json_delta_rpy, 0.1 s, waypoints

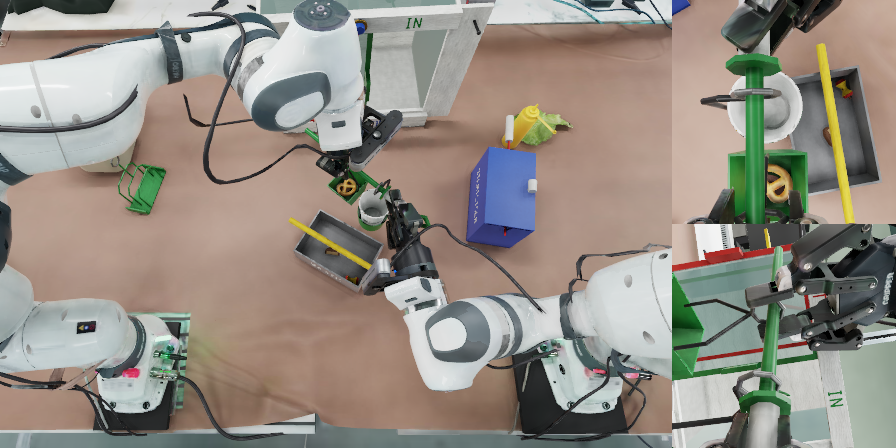R 258 -73 309, 98 20 -5, 8 -17 98, 18. L 325 15 313, -10 -12 -99, -76 65 0, 32. Camera -50 34 1037, 33 1 -94, -1 -100 -1

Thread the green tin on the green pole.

{"right": {"position": {"x": 0.0, "y": -0.7, "z": -0.7}, "rotation": {"roll": 0.3, "pitch": -0.2, "yaw": -0.2}, "grip": 0.00}, "left": {"position": {"x": 1.3, "y": -5.6, "z": 2.2}, "rotation": {"roll": -0.6, "pitch": 0.8, "yaw": 0.2}, "grip": 0.00}}
